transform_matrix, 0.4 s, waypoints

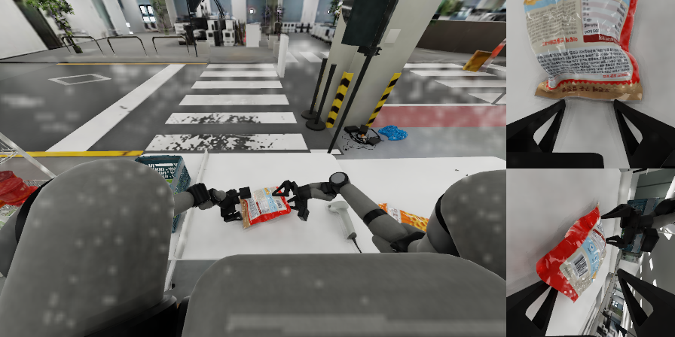R 454 -57 65, 6 85 -53, 3 53 85, 89. L 433 118 16, 11 -49 -87, -98 -18 -2, 79. Base. Camera 65 60 640, 71 -1 -71, -1 -100 0
right matrix: -0.997 0.033 0.064 0.454 0.072 0.527 0.847 -0.057 -0.005 0.849 -0.528 0.065; gripper: 0.089
left matrix: 0.150 -0.983 0.106 0.433 -0.855 -0.183 -0.485 0.118 0.496 -0.018 -0.868 0.016; gripper: 0.079
base: 0.000 0.000 0.000

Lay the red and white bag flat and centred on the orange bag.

right matrix: -0.998 0.033 0.059 0.448 0.068 0.493 0.867 -0.052 -0.001 0.869 -0.494 0.070; gripper: 0.090
left matrix: 0.150 -0.983 0.107 0.433 -0.855 -0.183 -0.485 0.118 0.497 -0.019 -0.868 0.016; gripper: 0.080
